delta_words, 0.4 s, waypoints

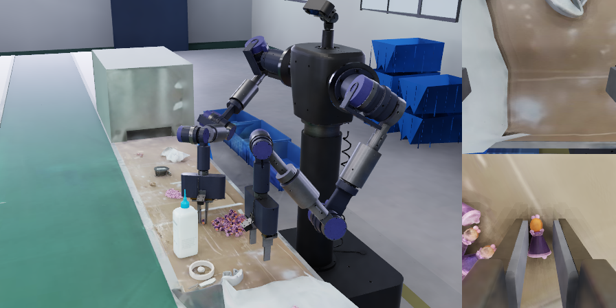R -103 861 1661, -2 98 -17, -99 0 14, 15. L 84 772 1309, 0 100 1, -36 -1 93, 90. Camera 877, 0 34 94, 100 0 0

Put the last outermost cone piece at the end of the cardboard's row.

R up 30 away 5 ccw 1 close 15 L away 3 tipaway 0
